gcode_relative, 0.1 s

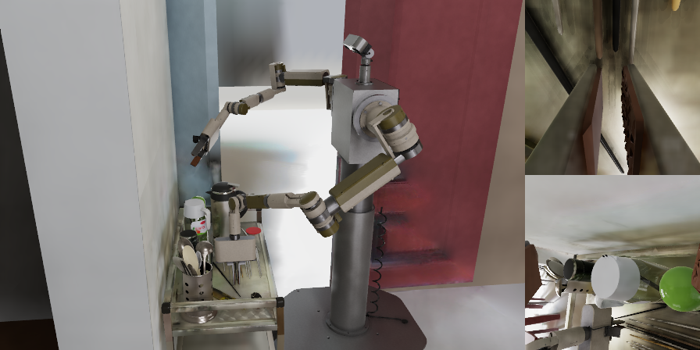R 652 -157 397, 51 65 -57, 10 -70 -71, 84. L 502 182 16, -1 16 -99, -100 -2 0, 10. Camera 552 1717 1000, -9 -93 -34, -100 10 0

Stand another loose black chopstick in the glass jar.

T2 G91 G1 X0.7 Y-2.1 Z0.0 A0.0 B0.0 C0.0 S9.0
